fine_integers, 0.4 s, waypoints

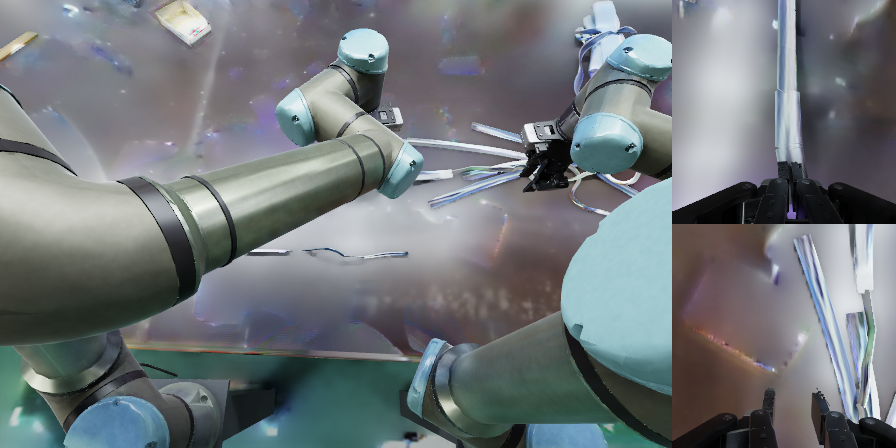R 482 -414 125, 0 0 -100, 100 5 0, 32. L 527 -28 101, 0 1 -100, -98 -17 0, 4. Camera 81 7 765, 42 0 -91, 1 -100 0
48214,-41430,12487,-21626,-22704,-15,3247,52679,-2823,10084,-24058,20170,87,432

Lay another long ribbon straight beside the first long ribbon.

49950,-34604,11998,-21428,-22886,-10,3224,48461,13044,10226,-24315,19887,-33,3
